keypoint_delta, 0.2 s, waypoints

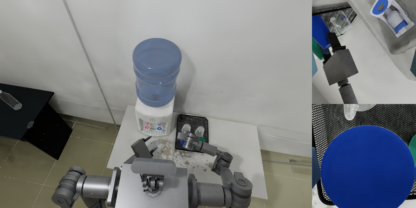R 246 1286 524, 8 95 30, 97 0 -24, 82. L -23 1181 453, 66 28 70, -45 -60 66, 82. Camera 1386, 0 83 56, 100 0 0

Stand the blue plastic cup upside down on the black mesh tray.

R500482497500501500500501500 L499500501500497501503503495
